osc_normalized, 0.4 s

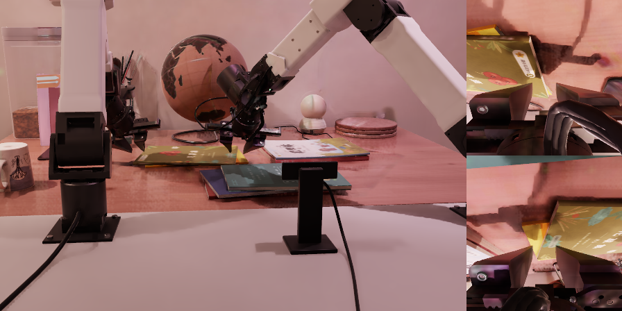R 462 41 27, 68 10 -73, -2 99 12, 30. L 491 279 29, 63 -28 -73, 25 96 -15, 30. Camera -699 153 296, 97 -8 -24, -9 -100 0

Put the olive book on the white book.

[-0.005, -0.009, -0.062, 0.001, -0.003, -0.007, 0.34, -0.002, -0.010, -0.062, 0.004, 0.011, 0.005, 0.34]
